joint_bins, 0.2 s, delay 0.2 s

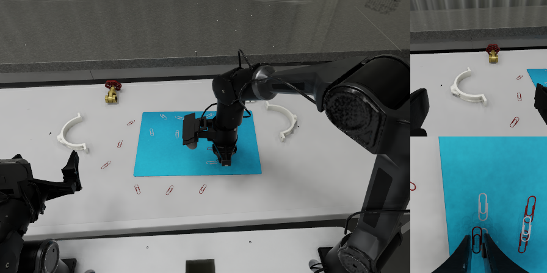R joints 38 108 -68 4 56 -51, 258 -64 32, -4 -2 -100, 100 -3 -4, 8. L joints -1 0 0 -1 13 0, 181 295 150, 98 4 -19, 3 -100 -4, 100. Camera -148 -5 596, 64 -2 -76, -4 -100 0

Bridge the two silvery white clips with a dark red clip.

128 128 128 127 128 128 0 128 128 128 128 128 128 255
